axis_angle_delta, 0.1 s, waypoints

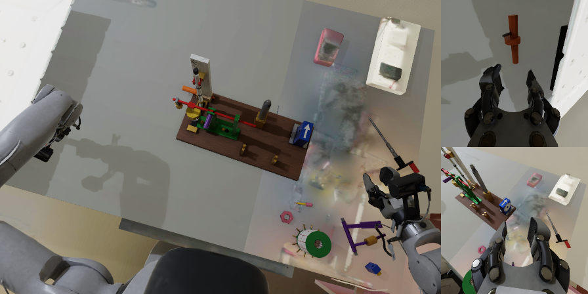R 436 -354 270, 76 48 -43, 53 -85 0, 44. L 355 614 91, -16 53 -84, 18 85 50, 50. Camera 242 4 1031, 21 6 -98, 26 -97 0

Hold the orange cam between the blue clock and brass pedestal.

right position: 0.1 -0.1 0.1; rotation: 0.17 0.98 0.07 0.2; gripper: 4.4
left position: -0.1 1.0 -1.2; rotation: -0.24 0.24 0.94 2.1; gripper: 5.0
